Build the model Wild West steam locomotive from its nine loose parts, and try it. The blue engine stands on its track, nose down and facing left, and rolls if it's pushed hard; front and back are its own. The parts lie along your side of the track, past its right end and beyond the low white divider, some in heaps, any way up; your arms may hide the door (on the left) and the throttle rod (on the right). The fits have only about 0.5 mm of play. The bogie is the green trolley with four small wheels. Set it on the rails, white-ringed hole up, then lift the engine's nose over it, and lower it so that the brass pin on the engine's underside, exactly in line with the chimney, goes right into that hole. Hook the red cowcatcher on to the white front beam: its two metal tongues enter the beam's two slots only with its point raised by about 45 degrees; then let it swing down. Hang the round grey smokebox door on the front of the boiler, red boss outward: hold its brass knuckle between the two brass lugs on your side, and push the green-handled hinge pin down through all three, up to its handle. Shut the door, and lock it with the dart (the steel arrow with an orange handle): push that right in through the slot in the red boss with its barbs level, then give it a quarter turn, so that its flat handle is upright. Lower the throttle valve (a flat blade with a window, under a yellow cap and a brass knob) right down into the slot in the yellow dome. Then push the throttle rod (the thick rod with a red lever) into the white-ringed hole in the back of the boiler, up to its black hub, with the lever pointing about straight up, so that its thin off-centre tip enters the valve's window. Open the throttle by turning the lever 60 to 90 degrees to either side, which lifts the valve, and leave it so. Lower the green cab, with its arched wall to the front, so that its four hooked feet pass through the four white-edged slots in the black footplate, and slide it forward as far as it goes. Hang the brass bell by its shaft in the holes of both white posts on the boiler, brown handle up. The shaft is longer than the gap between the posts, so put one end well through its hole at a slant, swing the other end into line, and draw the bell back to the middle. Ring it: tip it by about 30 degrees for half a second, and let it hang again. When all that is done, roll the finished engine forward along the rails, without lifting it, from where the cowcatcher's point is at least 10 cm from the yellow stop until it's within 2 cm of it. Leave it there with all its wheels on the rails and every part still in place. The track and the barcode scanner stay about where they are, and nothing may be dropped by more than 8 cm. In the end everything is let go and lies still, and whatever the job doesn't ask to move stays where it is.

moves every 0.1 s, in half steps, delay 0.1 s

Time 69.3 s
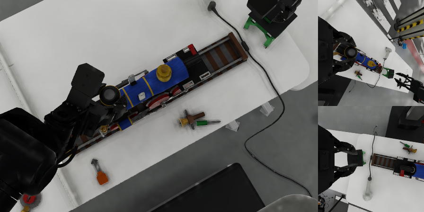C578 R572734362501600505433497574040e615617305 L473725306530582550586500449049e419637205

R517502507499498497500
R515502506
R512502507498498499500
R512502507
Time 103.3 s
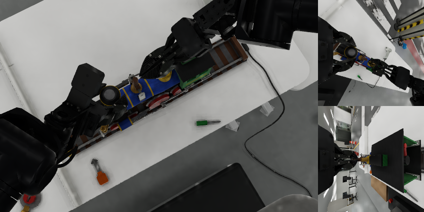C578 R489720314429558460549500413002e601638304 L473725306530582550586500449049e419637205

hold
R490500493
R482500488
R487500491
R488498493
R487500495
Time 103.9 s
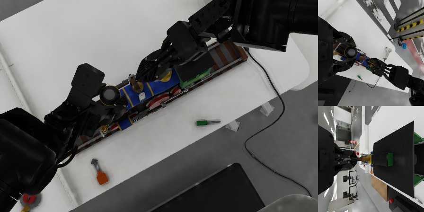C578 R487721312429557460549500413002e600639305 L473725306530582550586500449049e419637205

R484498491
R486498492
R485498494
R485498494
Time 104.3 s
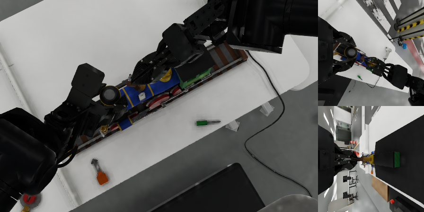C578 R484720310429557459549500413002e599639305 L473725306530582550586500449049e419637205

R489498496
R495498497
hold
hold
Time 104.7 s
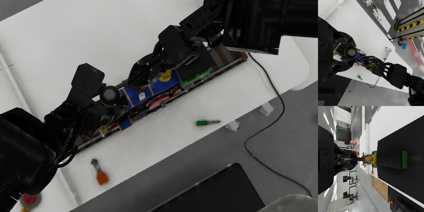C578 R483720310429557459550500413002e598639305 L473725306530582550586500449049e419637205

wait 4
R508502507
R515504510
R513506509
R514506508
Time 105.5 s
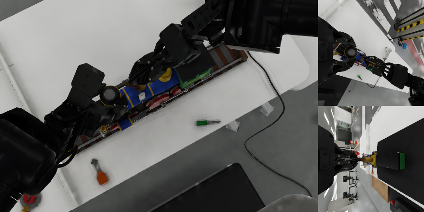C578 R484720311429557460549500413002e598639305 L473725306530582550586500449049e419637205

R515506506
R515508510
R511506506501500498521
R506504501501500498521
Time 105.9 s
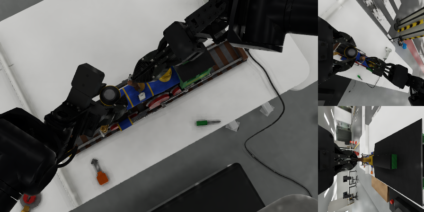C578 R486721312429557460549500413007e599639305 L473725306530582550586500449049e419637205

R503502499500500500516
R502502501500500500507
hold
hold
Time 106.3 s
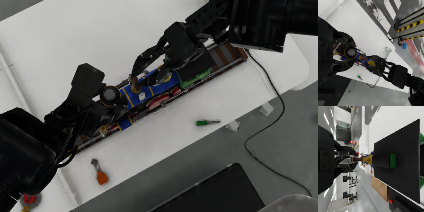C578 R486721312429558460549500413022e599639305 L473725306530582550586500449049e419637205

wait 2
R504502497
R504502493
R506500489
R507500488
R504502493
